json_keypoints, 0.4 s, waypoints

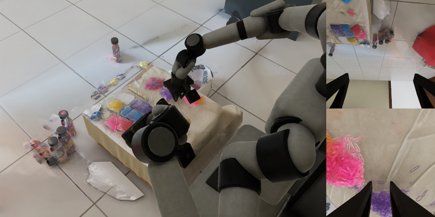R 439 -109 19, -1 -1 -100, 29 96 -1, 24. L 280 251 330, 56 -2 -83, 0 100 -2, 89. Camera -17 535 921, 40 -48 -78, -77 -64 0
{"right": {"points": [440.2, -107.6, 139.3, 432.8, -130.1, 19.6, 445.6, -87.5, 19.1]}, "left": {"points": [213.0, 253.4, 428.9, 280.6, 306.1, 328.6, 280.2, 196.7, 330.6]}}

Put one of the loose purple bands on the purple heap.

{"right": {"points": [440.1, -109.9, 133.8, 433.5, -131.9, 13.8, 447.0, -87.9, 13.9]}, "left": {"points": [213.0, 253.4, 428.9, 280.6, 306.0, 328.6, 280.2, 196.8, 330.6]}}
